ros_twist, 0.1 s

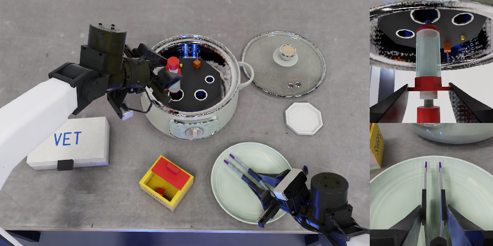R 237 -144 30, 56 65 -52, 74 -68 -5, 27. L 426 53 187, 50 -66 -56, 80 60 0, 44. Camera -1 5 754, 47 2 -88, 4 -100 0

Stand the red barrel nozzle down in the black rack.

right_twist: {linear: {x: 0.000, y: -0.001, z: -0.028}, angular: {x: 0.00, y: 0.00, z: 0.00}}
right_gripper: {position: 0.026}
left_twist: {linear: {x: 0.000, y: 0.000, z: 0.000}, angular: {x: 0.00, y: 0.00, z: 0.00}}
left_gripper: {position: 0.030}
